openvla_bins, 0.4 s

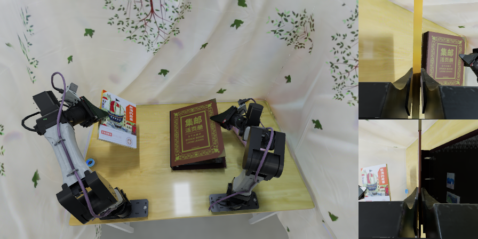R 165 -7 942, -68 -38 62, 40 52 75, 4. L -298 -22 779, 36 -35 86, 76 -41 -49, 11. Camera 908, -3 -56 -83

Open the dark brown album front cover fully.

127 128 128 128 128 127 0 128 128 128 128 128 128 0
